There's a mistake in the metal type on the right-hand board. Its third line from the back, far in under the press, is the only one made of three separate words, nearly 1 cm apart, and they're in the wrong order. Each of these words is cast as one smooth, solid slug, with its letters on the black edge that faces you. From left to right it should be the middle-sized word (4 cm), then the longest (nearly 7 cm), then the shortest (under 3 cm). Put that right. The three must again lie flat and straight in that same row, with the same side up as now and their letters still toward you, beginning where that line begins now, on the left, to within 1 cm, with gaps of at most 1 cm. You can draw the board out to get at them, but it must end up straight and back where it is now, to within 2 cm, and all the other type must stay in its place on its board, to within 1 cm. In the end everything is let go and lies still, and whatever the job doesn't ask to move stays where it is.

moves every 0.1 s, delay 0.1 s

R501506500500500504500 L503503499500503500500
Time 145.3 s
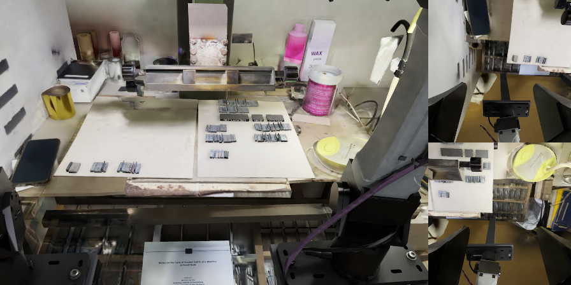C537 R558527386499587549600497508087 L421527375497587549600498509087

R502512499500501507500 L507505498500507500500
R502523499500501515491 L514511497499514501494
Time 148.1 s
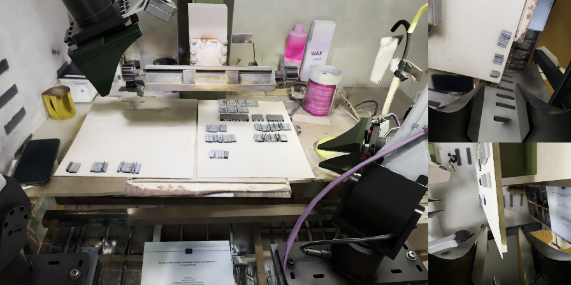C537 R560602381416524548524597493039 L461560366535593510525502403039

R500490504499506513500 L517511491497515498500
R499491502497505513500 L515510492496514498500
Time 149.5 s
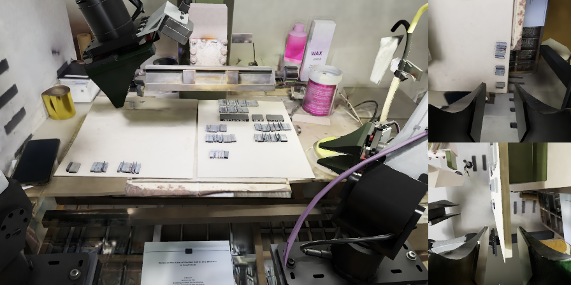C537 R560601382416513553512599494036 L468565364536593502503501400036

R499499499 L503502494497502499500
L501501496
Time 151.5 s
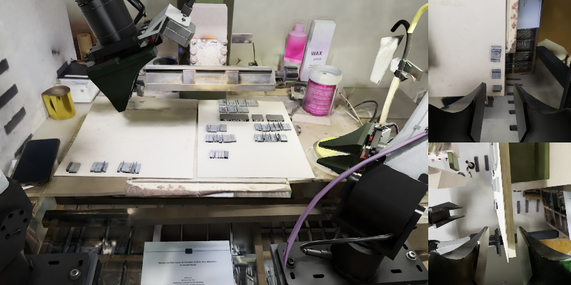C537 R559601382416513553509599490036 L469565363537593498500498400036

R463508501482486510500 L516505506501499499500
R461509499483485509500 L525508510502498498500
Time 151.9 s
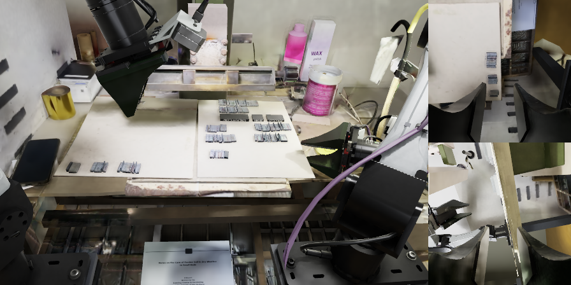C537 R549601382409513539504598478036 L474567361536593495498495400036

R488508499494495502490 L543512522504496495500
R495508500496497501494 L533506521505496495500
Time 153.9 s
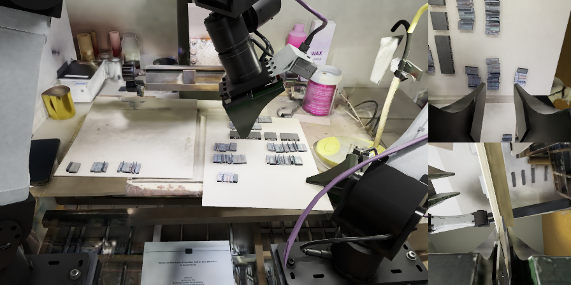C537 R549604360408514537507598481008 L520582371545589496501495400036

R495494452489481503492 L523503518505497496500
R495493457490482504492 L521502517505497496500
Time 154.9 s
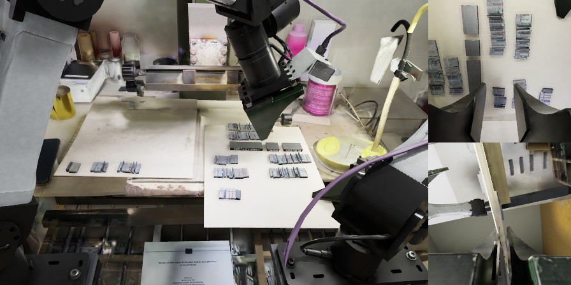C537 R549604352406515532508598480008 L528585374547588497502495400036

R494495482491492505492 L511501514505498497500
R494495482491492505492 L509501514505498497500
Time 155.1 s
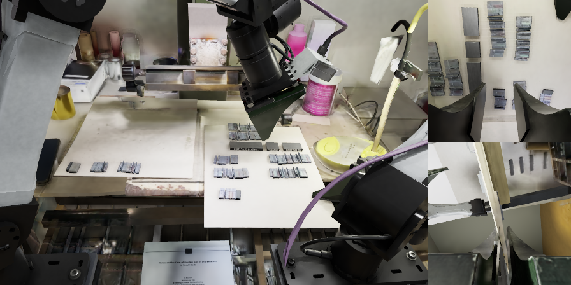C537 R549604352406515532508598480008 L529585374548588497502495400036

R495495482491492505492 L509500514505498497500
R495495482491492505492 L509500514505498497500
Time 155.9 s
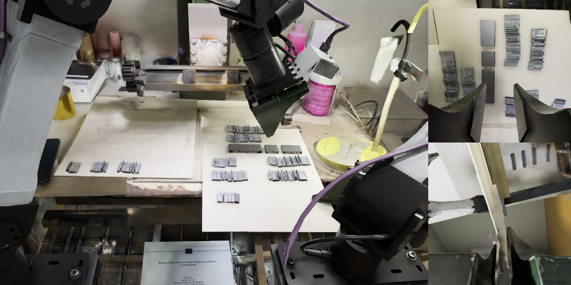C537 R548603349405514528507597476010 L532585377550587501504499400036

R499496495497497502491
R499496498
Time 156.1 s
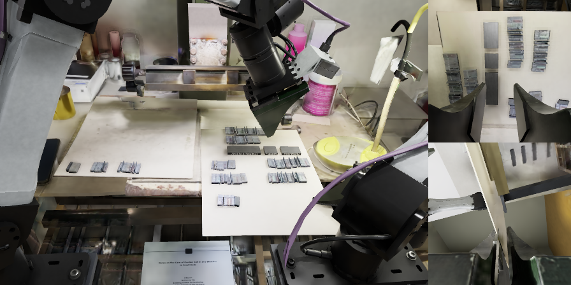C537 R548603348404514526507597475010 L532585377550587501504499400036

R499497500
R500497501
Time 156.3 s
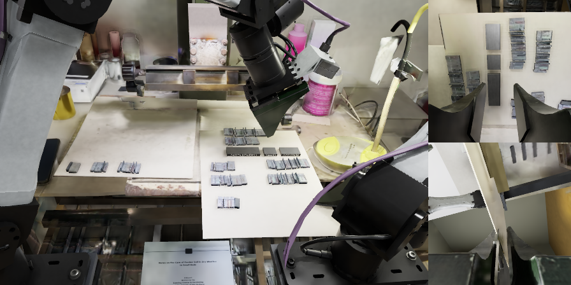C537 R548603347404514524507596474010 L532585377550587501504499400036

R500498502
R500498502
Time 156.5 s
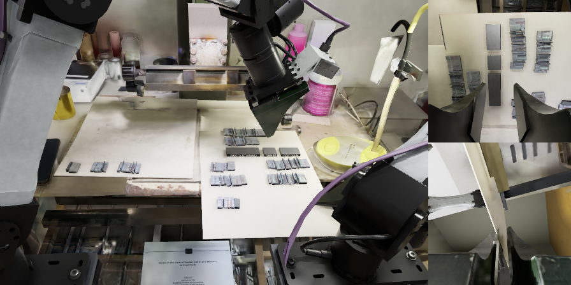C537 R548603347404514524507596474010 L532585377550587501504499400036

R500498502
R500498502
R500498502
R500499502
R500499502
R500499502
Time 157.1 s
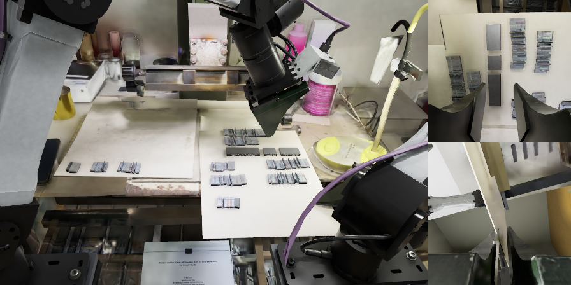C537 R548603347404513524506596473010 L532585377550587501504499400036

R501499502
R500500502
R501500502 L505502501
R501500502 L510504502501500500500
R501500502 L522509506502499498500
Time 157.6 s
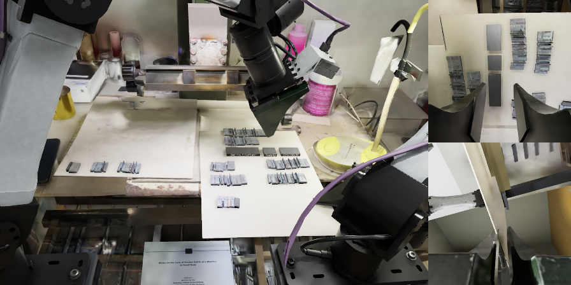C537 R548603347404513524506596473010 L532585378550586502504500400036

R501500502 L529514507502499498500
R501500502 L534514508503499497500
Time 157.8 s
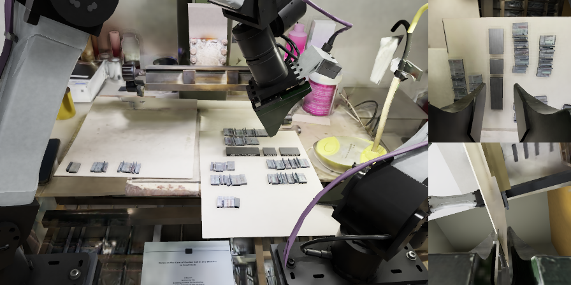C537 R548603347404513524506596473010 L534586378550586502504500400036

R501500502 L527509506503499497500
L523506506503499497500
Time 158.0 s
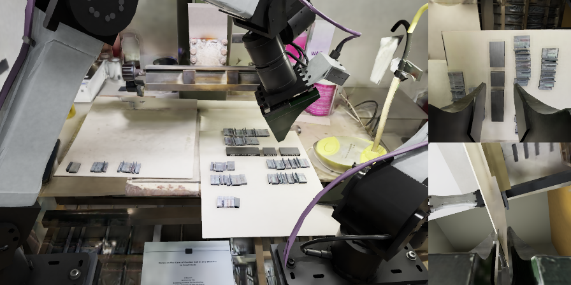C537 R548603347404513524506596473010 L538589379551586502504500400036

R500500502 L520505507503499497500
R500500502 L521506508503499497500
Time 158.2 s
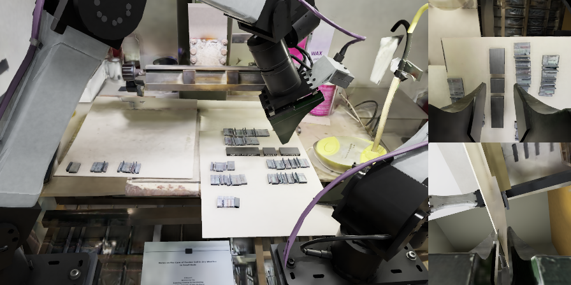C537 R548603347404513524506596473010 L540590379551586502504500400036

L519509505503499498500
L517508504503499498500
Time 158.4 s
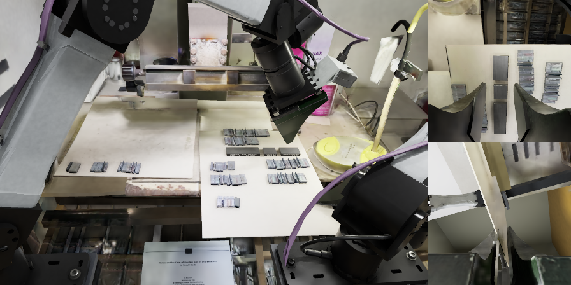C537 R548603347404513524506596473010 L543591381552585503505501400036

R501501502 L514505503503499498500
L511505503502499499500
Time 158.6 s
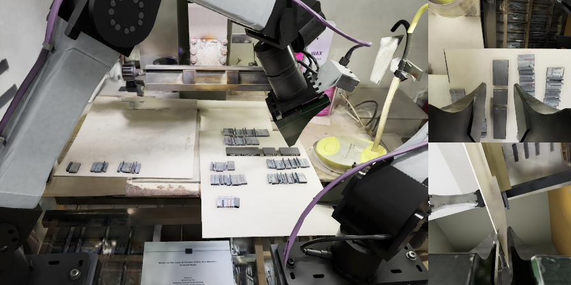C537 R548603347404513524506596473010 L544592380552585503505501400036

L509506503
L508508502501500500500
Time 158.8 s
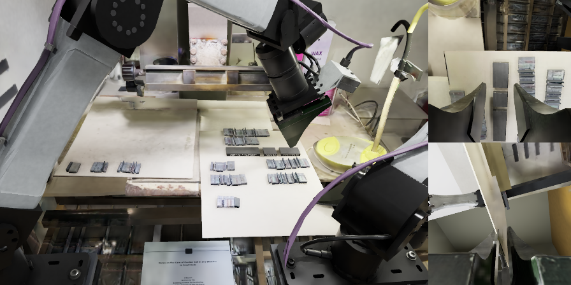C537 R548603347404513524506596473010 L544593381552585504505501400036

L507509501
L507507501
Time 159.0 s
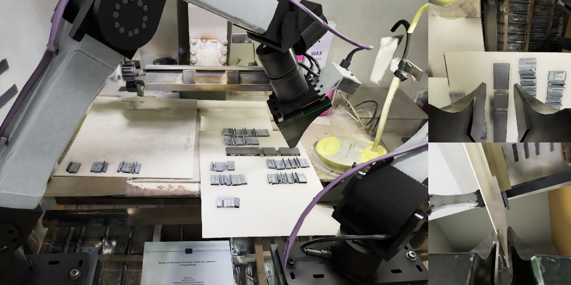C537 R548602347404513524506596473010 L545594381552586504506501400036

L507504501
L507502502
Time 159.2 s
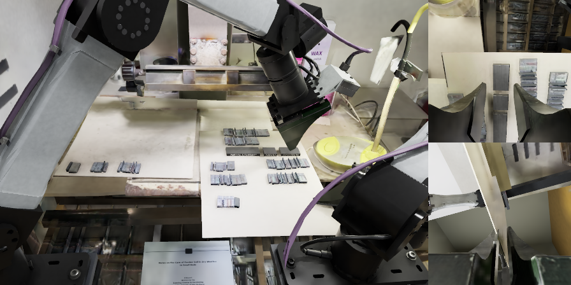C537 R548602347404513524506596473010 L544595381551586503506500400036

L507502501
L507502501
L507502501
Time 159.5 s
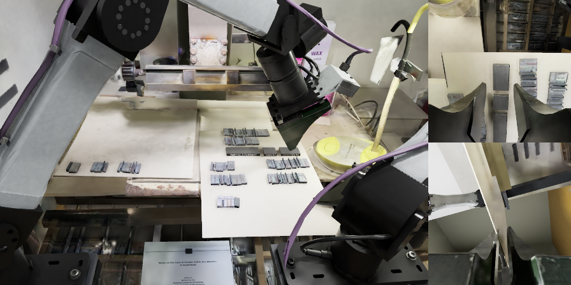C537 R548602347404513524506596473010 L545595381551586503506500400036

L506502501
L505501501
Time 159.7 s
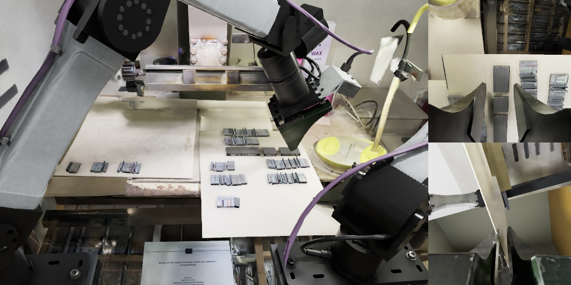C537 R548602347404513524506596473010 L545595381551586504505501400036

L503499502
L501499502
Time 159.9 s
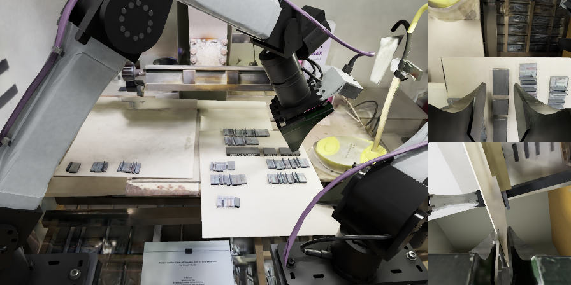C537 R548602347404513524506596473010 L546595381552586504505502400036

hold
hold
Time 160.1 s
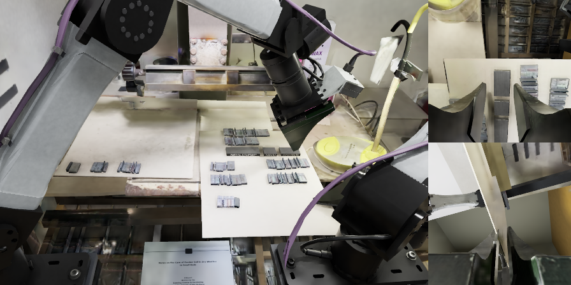C537 R548602347404513524506596473010 L547595381552585504505502400036

hold
L498503499499500501495
L497506498499500501495
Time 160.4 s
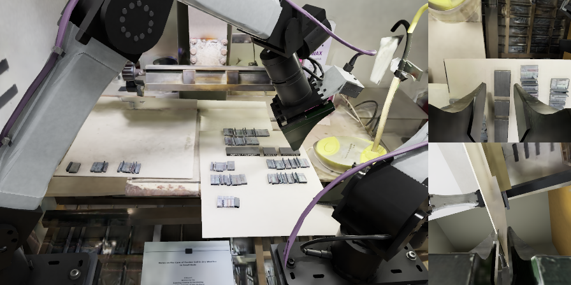C537 R548602347404513524506596473010 L547595381552585505505502400035

L497506498
L496508498498500502500
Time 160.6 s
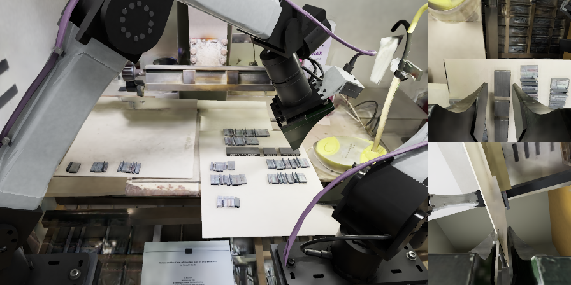C537 R548603347404513524506596473010 L547595381552585505505502400031

L495512497498500503500
L495513497497500503500
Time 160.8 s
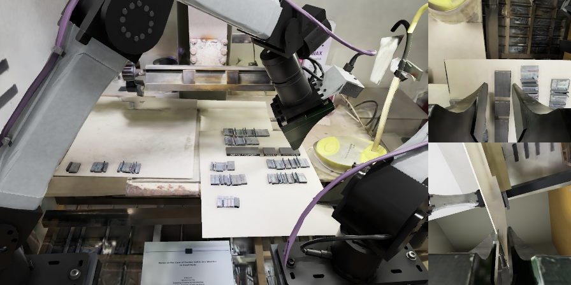C537 R548603347404513524506596473010 L547596381552585505505502400031

L495511497498500503500
L496509497
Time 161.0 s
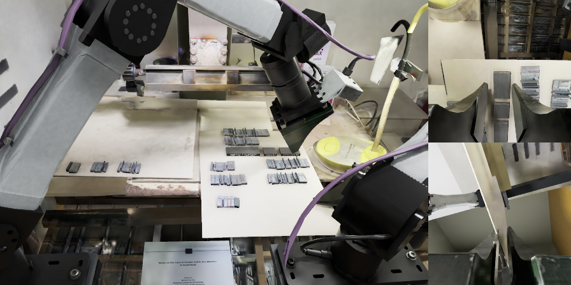C537 R548603347404513524506596473010 L546597381551586504505501400031

L496505497
L496505497
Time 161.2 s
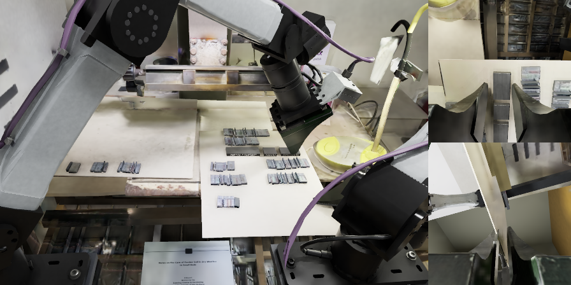C537 R548603347404513524506596473010 L546598381551586504505501400031

L496505497
L496504497
L496505497
L496505497
L496504497
L496504497
L497504497
L497503498
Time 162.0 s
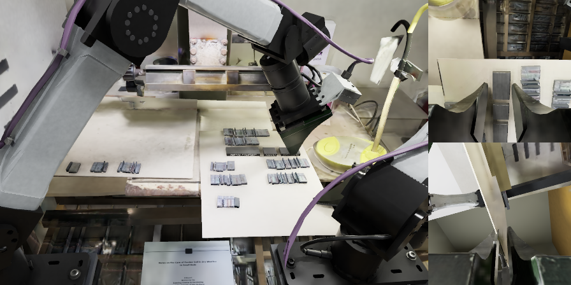C537 R548603347404513524506596473010 L546599381550586503505501400031

L499501499
hold
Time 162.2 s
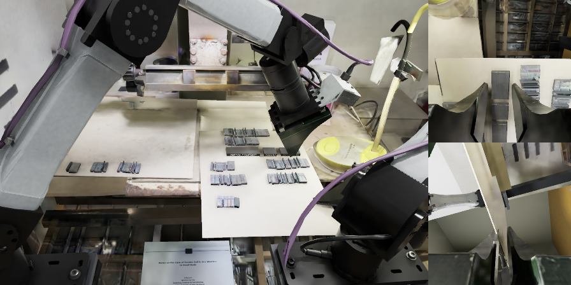C537 R548603347404513524506596473010 L546599381550587503505501400031

hold
hold
L500500500499500500480
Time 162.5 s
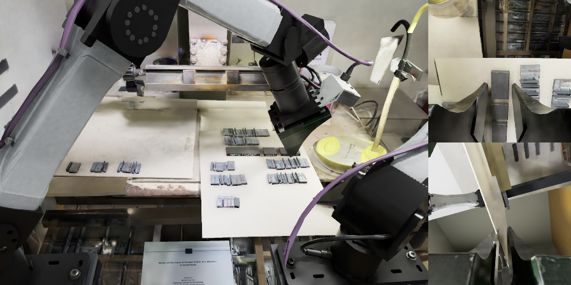C537 R548603347404513524506596473010 L545599381550587503505500400031

L500500500499500500480
L500500500499500500487
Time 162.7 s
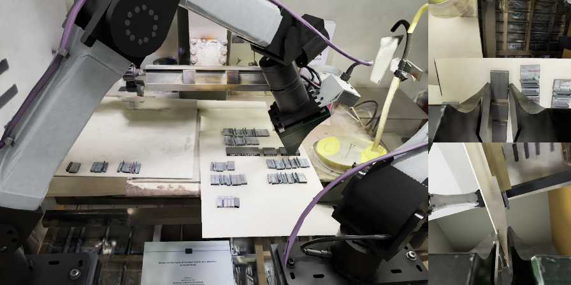C537 R548603347404513524506596473010 L545599381550587503505500400023

L500500500499500500489
L500500500499500500489
L500500500499500500489
L501493501500500499490
L502487501501500498490
L503477502503500496490
L504468503504500494490
L505461504505500493490
L505455504506500492490
L496455504506500492490
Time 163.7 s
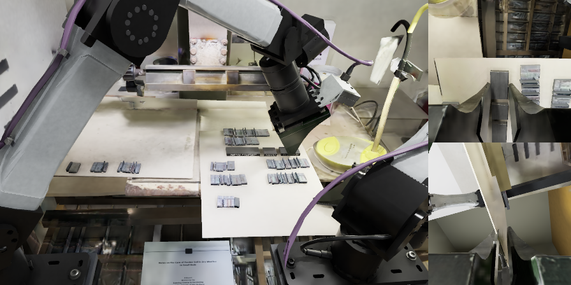C537 R548603347404513524506596473010 L545599381550587503505501400023

L487457503506500493490
L472462502505500494490
